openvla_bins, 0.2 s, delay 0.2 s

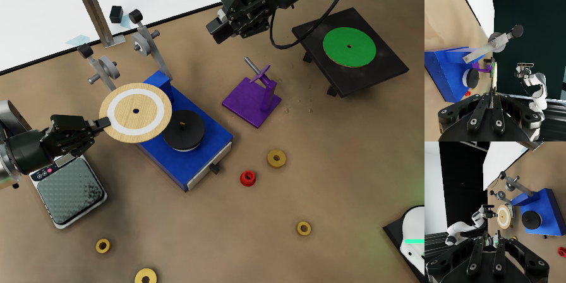R 9 -196 525, -82 53 22, 38 22 90, 30. L -221 -36 602, 87 -38 30, 9 -48 -87, 5. Camera 788, 0 -43 -90

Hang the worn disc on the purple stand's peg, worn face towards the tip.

128 128 128 128 128 128 85 141 119 125 129 130 128 1
